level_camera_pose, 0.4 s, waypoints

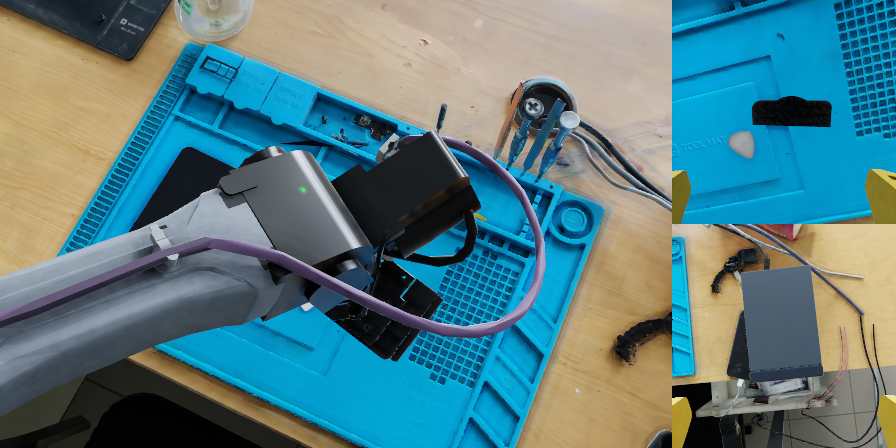R 302 472 -46, 23 88 42, 86 1 -50, 93. L -1 682 208, 10 97 21, 78 5 -62, 87. Camera 783, -2 94 35, 100 2 0
R575618239523588542586501450093 L500671302510597521578505438087

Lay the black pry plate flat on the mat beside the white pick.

L499665299515597519577501436087
